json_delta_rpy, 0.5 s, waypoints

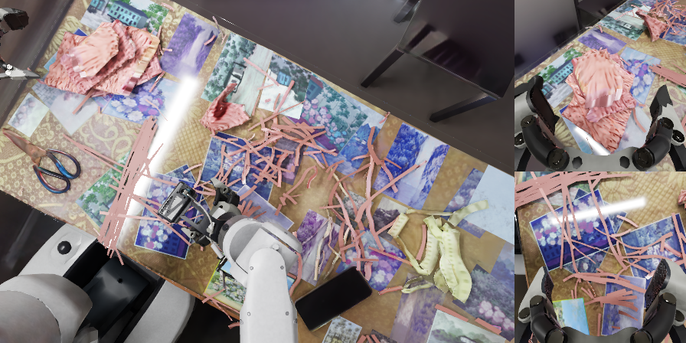R 395 -133 131, -8 63 -78, 100 2 -8, 113. L 458 326 169, 73 -61 -30, -64 -76 0, 113. Camera 493 -207 879, 4 3 -100, 59 -81 0

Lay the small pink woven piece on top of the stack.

{"done": true}
